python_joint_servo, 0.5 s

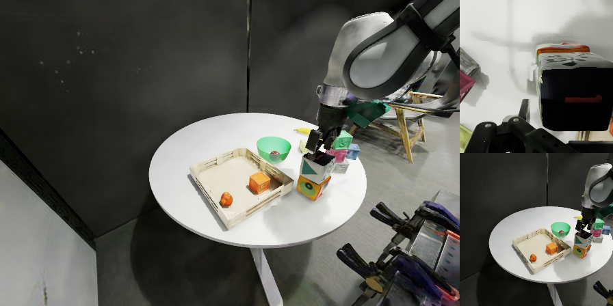R joints 8 8 -8 -142 2 150 -2, 478 4 158, 0 0 -100, -2 100 0, 88. Camera 277 484 476, 69 -45 -57, -57 -82 -4
arm.servo_j([0.145, 0.144, -0.135, -2.476, 0.042, 2.617, -0.029])
arm.gripper.move(0.088)

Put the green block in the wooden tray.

arm.servo_j([0.084, 0.058, -0.243, -2.421, 0.015, 2.479, 0.121])
